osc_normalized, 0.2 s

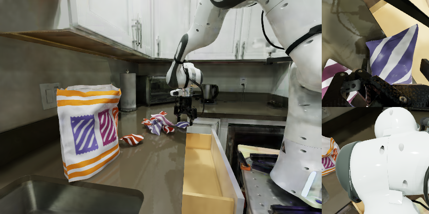R 424 -346 17, -1 1 -100, -91 41 2, 85. Camera 237 528 308, 35 -91 -21, -93 -36 1

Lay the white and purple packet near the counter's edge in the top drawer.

[0.000, 0.002, 0.003, -0.008, -0.003, 0.001, -0.02]
